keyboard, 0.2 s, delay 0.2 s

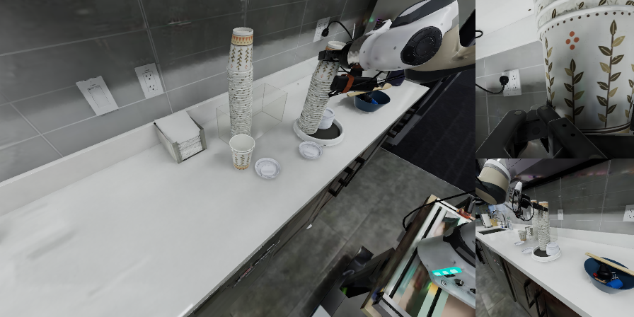R 334 264 739, -11 39 91, -99 -9 -9, 63. Camera 579, 0 74 68, 100 0 0

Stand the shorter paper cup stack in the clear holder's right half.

> r46 q1 x39
